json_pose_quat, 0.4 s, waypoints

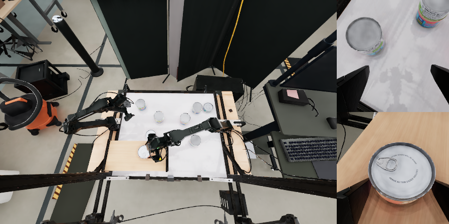R -204 137 173, -24 71 -66, 95 32 0, 79. L 94 297 151, 25 -43 -86, -87 -49 -1, 79. Camera -305 -3 1023, 41 1 -91, 2 -100 -1
{"right": {"position": [-0.204, 0.137, 0.173], "rotation": [0.336, -0.531, -0.740, -0.241], "gripper": 0.079}, "left": {"position": [0.094, 0.297, 0.151], "rotation": [0.127, 0.833, -0.488, 0.227], "gripper": 0.079}}

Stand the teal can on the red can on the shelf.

{"right": {"position": [-0.169, 0.059, 0.209], "rotation": [0.326, -0.566, -0.712, -0.258], "gripper": 0.080}, "left": {"position": [0.094, 0.296, 0.152], "gripper": 0.080}}
